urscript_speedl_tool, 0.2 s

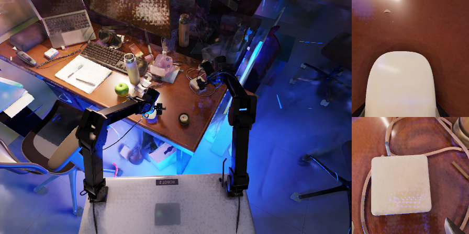R 166 812 757, -32 80 51, 86 1 52, 84. L -136 858 597, 2 85 52, 100 1 -5, 59. Camera 886, 0 84 54, 100 0 0

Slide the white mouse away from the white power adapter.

speedl(in_tool([0.000, 0.000, 0.000, 0.00, 0.00, 0.00]), a=5) # right
rq_move(11) # right
speedl(in_tool([-0.015, 0.001, 0.024, 0.01, 0.01, 0.00]), a=5) # left
rq_move(131) # left
